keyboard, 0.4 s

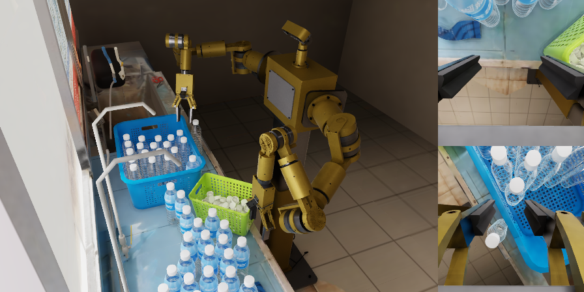R -172 853 1476, -6 95 -30, -99 0 17, 47. L 143 949 853, -2 100 -2, -36 1 93, 89. Camera 1110, 0 56 83, 100 0 0

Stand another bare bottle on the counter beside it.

R> a22 f2 s34 z2
